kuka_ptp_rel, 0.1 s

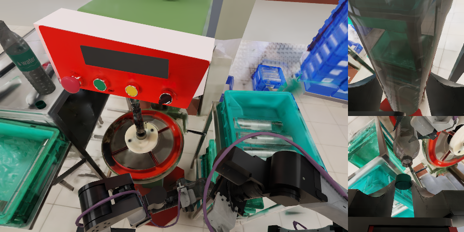R joints 67 79 97 -89 0 -81, 135 -88 273, 13 29 -95, 52 80 32, 29. L joints -61 104 15 84 9 15, 173 -36 66, 34 -93 -10, -92 -31 -24, 66. Camera -48 70 805, 64 -1 -77, 2 -100 3

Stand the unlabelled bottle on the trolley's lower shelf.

R: PTP_REL {A1 0.03, A2 0.27, A3 0.10, A4 -0.20, A5 0.27, A6 -2.64}
R: GRIP(0.0)
L: GRIP(25.2)
